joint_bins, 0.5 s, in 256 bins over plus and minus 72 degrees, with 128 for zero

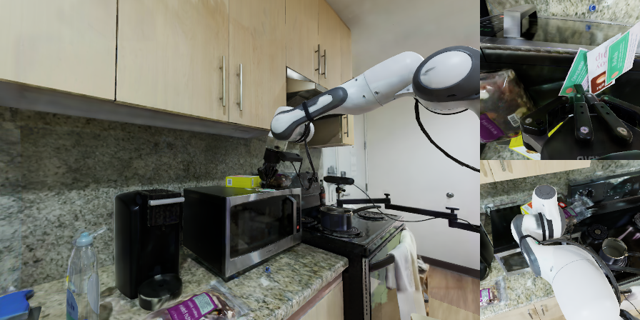R joints -41 7 19 -101 1 129 -7, 634 -266 270, 33 -9 -94, 28 96 1, 0. Camera 327 539 353, 47 -88 4, -88 -47 0

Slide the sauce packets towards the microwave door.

135 132 127 133 115 126 158 1
